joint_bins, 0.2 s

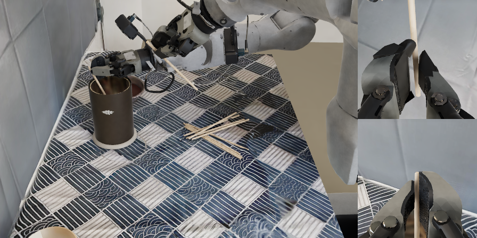R joints -61 -79 63 -74 -72 -2 1, 628 -76 209, 92 39 -5, 39 -92 1, 3. L joints -20 -45 16 -125 107 -51 -23, 452 65 330, 66 -31 -68, 0 91 -41, 2. Camera 408 778 668, 1 -82 -57, -100 -2 1

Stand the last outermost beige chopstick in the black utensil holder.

128 128 128 129 128 127 128 50 124 128 131 128 136 130 134 0
